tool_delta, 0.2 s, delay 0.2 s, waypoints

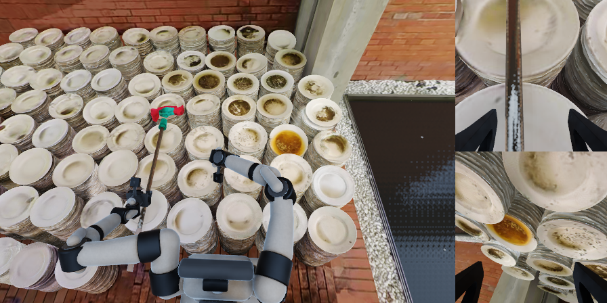R 18 1051 611, 49 81 31, -83 32 46, 71. L -417 1172 507, 11 69 72, 99 -7 -9, 56. Camera 1766, -1 84 54, 100 1 0

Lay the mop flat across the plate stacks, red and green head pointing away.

R493508495500498496501 L493491505503502494499
